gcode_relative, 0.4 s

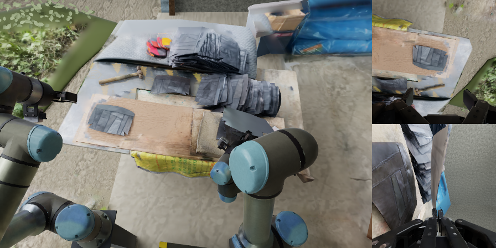R 408 -296 165, 79 -53 -31, 22 -22 95, 4. L 371 447 428, 50 1 -87, -2 100 0, 87. Camera -116 5 1067, 53 -1 -85, 2 -100 2

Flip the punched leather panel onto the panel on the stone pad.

T1 G91 G1 X0.2 Y-0.6 Z-23.0 A0.0 B0.0 C0.0 S0.0
